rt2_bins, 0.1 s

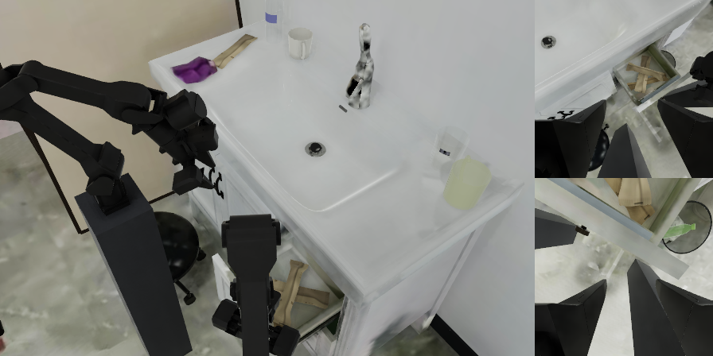R 127 -107 -165, 3 2 -100, 50 -87 0, 56. L 198 178 92, 44 -29 -85, -55 -83 0, 61. Camera -114 -497 890, 38 55 -74, 82 -57 0

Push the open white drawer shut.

0 131 129 126 129 127 127 90 128 128 128 128 128 128 75
